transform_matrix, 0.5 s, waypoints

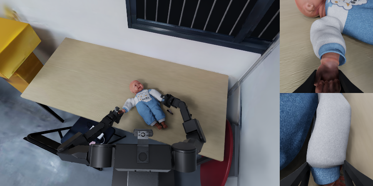R 543 -170 43, 56 52 -65, 82 -45 34, 50. L 396 185 78, 68 -49 -55, -59 -81 -1, 32. Camera -131 -4 1321, 50 3 -87, 2 -100 -2
right matrix: 0.115 0.822 0.558 0.543 0.723 -0.454 0.520 -0.170 0.681 0.344 -0.646 0.043; gripper: 0.050
left matrix: 0.437 -0.590 0.680 0.396 -0.331 -0.808 -0.488 0.185 0.837 -0.012 -0.548 0.078; gripper: 0.032

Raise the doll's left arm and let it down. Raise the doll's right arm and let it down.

right gripper: 0.047
left matrix: 0.382 -0.571 0.727 0.397 -0.265 -0.821 -0.505 0.184 0.885 0.000 -0.465 0.024; gripper: 0.055
